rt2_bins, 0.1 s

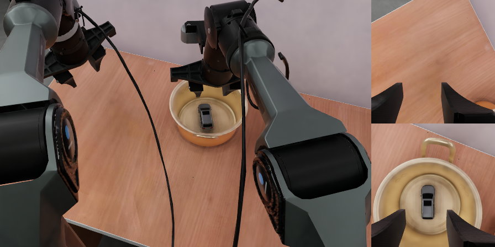R 412 98 114, 21 13 -97, 39 -92 -4, 49. L 339 338 159, 21 12 -97, 85 -52 12, 47. Camera -27 10 658, 53 17 -83, 31 -95 0

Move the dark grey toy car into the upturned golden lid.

0 128 130 117 125 133 129 131 128 128 127 127 128 127 133
